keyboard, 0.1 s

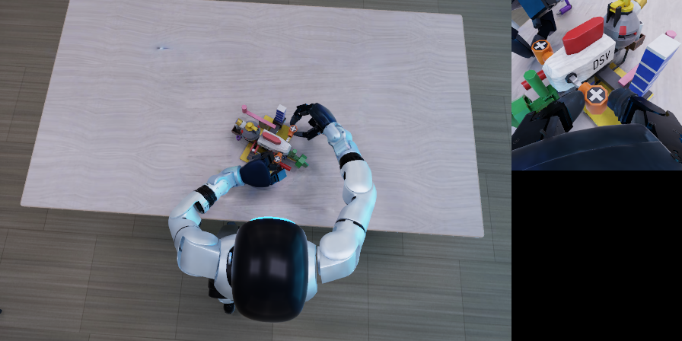R 122 898 344, -78 58 -24, -30 -1 95, 22, tips -16 75 127, -16 105 125, -51 51 54. L 68 913 229, 62 59 52, 78 -53 -32, 0, tips -1 80 122, 0 85 126, 43 43 56. Camera 996, 0 97 23, 100 0 0

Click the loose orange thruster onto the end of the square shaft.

R> x22
